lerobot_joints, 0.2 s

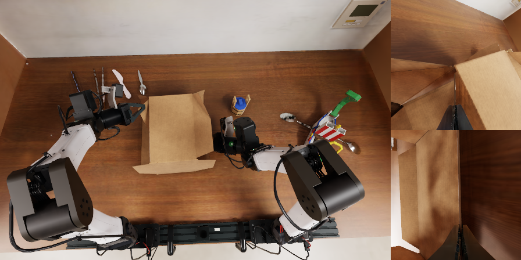R joints 21 106 34 28 -37 44, 317 -19 32, 32 77 -56, 4 -60 -80, 3. L joints 13 100 58 -9 58 1, 413 204 142, 51 -75 -41, -38 -63 67, 2. Camera 67 31 793, 36 -2 -93, -3 -100 0
{"right_j1.pos": 21.1, "right_j2.pos": 106.0, "right_j3.pos": 34.3, "right_j4.pos": 27.6, "right_j5.pos": -36.8, "right_j6.pos": 43.7, "right_grip.pos": 3, "left_j1.pos": 13.2, "left_j2.pos": 99.7, "left_j3.pos": 57.6, "left_j4.pos": -9.0, "left_j5.pos": 58.5, "left_j6.pos": 0.7, "left_grip.pos": 3}

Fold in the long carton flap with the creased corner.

{"right_j1.pos": 21.1, "right_j2.pos": 106.1, "right_j3.pos": 34.5, "right_j4.pos": 26.9, "right_j5.pos": -38.0, "right_j6.pos": 43.5, "right_grip.pos": 0, "left_j1.pos": 13.4, "left_j2.pos": 97.3, "left_j3.pos": 46.4, "left_j4.pos": 12.0, "left_j5.pos": 58.8, "left_j6.pos": -14.4, "left_grip.pos": 0}
